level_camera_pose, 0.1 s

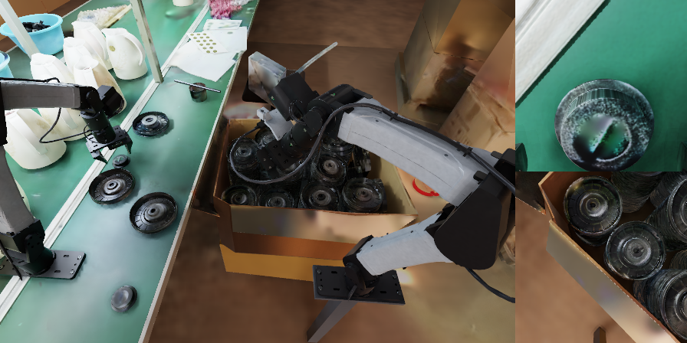R 49 469 443, -30 88 36, 76 -1 65, 98. L -475 633 621, -7 99 8, 80 0 60, 75. Camera 672, 0 76 65, 100 0 0
R512617361470588536576499565098 L381658405493599508580500560075

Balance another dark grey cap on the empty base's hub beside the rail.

L381664405493599508580501560075
